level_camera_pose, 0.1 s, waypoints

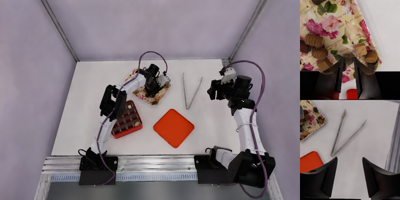R 327 746 491, -23 51 83, 96 0 27, 61. L 1 937 585, 36 92 18, 44 0 -90, 26. Camera 966, -2 87 50, 100 2 0
R582687373477551583596500527061 L500734396536592518544500410026

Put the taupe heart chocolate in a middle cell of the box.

R582687373477552583597500526060 L500732396535592518544500410017
